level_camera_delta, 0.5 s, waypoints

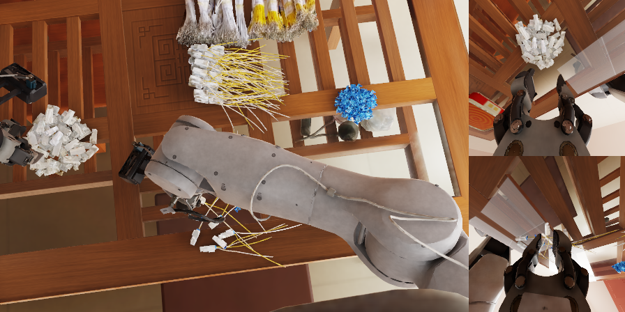R -70 942 213, -1 100 0, 45 0 89, 22. L -358 846 271, 12 98 17, 83 0 -55, 40. Camera 979, 0 96 29, 100 0 0

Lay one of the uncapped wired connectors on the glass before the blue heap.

R501527499500501500501 L500500500500500500501
